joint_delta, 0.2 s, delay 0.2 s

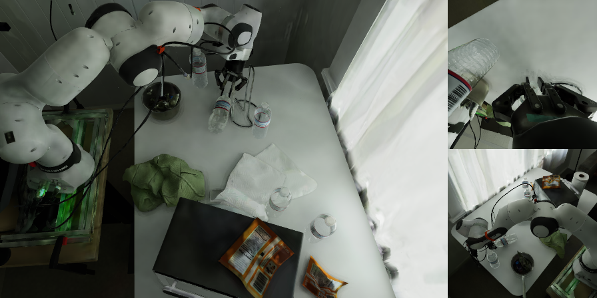R joints 22 61 16 -66 -23 98 145, 555 311 29, -29 -36 -89, 95 -24 -21, 28. Camera 486 -444 1005, 4 45 -89, 100 -7 1

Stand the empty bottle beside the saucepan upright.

R500487499478500504511472
